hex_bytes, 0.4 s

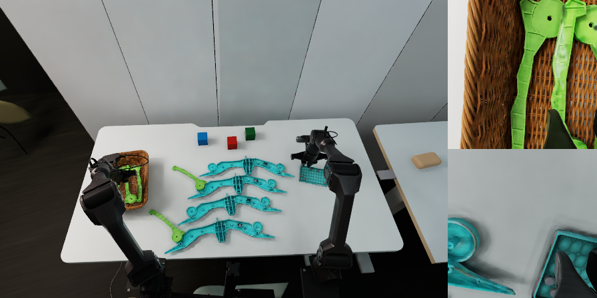R 372 1053 615, -1 100 0, 100 1 0, 21. L -469 1014 514, -3 97 23, 97 -3 25, 31. Camera 1095, -1 83 56, 100 2 0

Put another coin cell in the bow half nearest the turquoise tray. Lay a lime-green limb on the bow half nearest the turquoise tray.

7CD8B080F7E2803942CA07E67FD843800800800AF3
